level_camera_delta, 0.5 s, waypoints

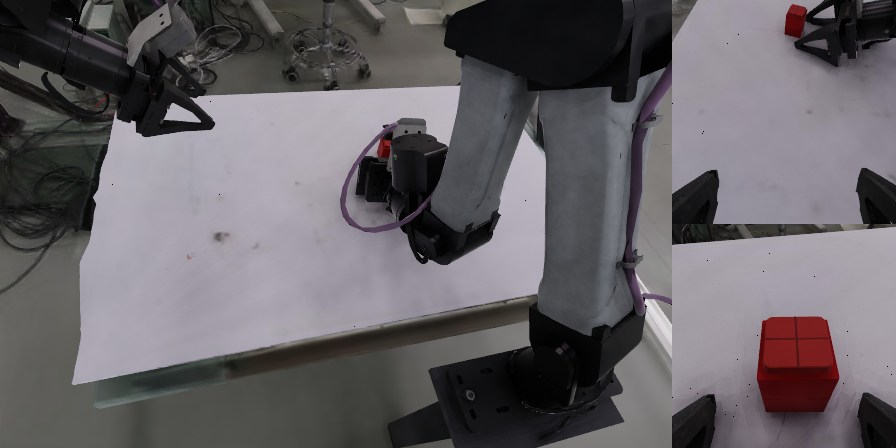R 139 448 447, -6 41 91, 100 0 6, 72. L -149 318 398, 78 58 23, 34 -8 -94, 72. Camera 460, 9 82 57, 99 -11 0

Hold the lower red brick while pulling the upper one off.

R500500500500499500460 L500500500500500500499
